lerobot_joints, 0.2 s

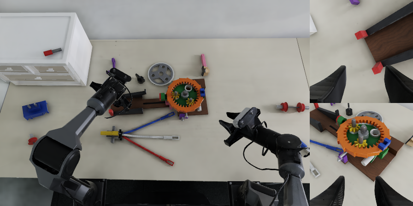R joints -20 62 -25 68 55 -107, 247 -211 192, 57 58 -58, 71 -71 -2, 34. L joints -25 98 -68 24 58 -9, 349 222 148, 28 26 -92, -38 -85 -36, 43. Camera -11 4 989, 37 5 -93, 2 -100 -4
{"right_j1.pos": -20.3, "right_j2.pos": 62.1, "right_j3.pos": -24.8, "right_j4.pos": 67.9, "right_j5.pos": 54.7, "right_j6.pos": -107.2, "right_grip.pos": 34, "left_j1.pos": -24.8, "left_j2.pos": 97.9, "left_j3.pos": -68.1, "left_j4.pos": 24.2, "left_j5.pos": 57.9, "left_j6.pos": -9.4, "left_grip.pos": 44}

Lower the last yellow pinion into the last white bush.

{"right_j1.pos": -20.3, "right_j2.pos": 62.1, "right_j3.pos": -24.8, "right_j4.pos": 67.9, "right_j5.pos": 54.7, "right_j6.pos": -107.2, "right_grip.pos": 35, "left_j1.pos": -21.2, "left_j2.pos": 97.3, "left_j3.pos": -65.5, "left_j4.pos": 22.8, "left_j5.pos": 57.5, "left_j6.pos": -3.2, "left_grip.pos": 44}
